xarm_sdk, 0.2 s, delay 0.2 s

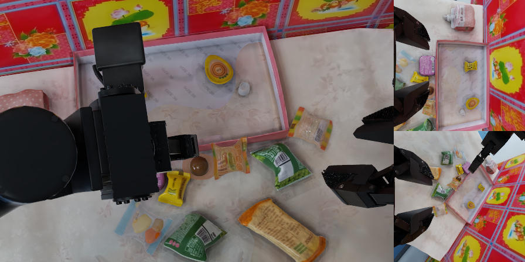R 410 -160 128, 46 41 -79, 67 -74 0, 52. L 472 85 60, 34 0 -94, -1 -100 0, 74. Camera 171 57 790, 41 -7 -91, -16 -99 0
right.set_servo_cartesian([410.0, -159.8, 127.8, 179.7, -37.9, 42.3])
right.set_gripper_position(536)
left.set_servo_cartesian([472.1, 85.2, 59.5, -179.8, -19.8, -0.9])
left.set_gripper_position(762)

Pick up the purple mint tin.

right.set_servo_cartesian([410.0, -160.1, 127.9, 179.8, -38.0, 42.2])
right.set_gripper_position(538)
left.set_servo_cartesian([473.7, 83.9, 27.3, -179.7, -19.8, -0.4])
left.set_gripper_position(760)
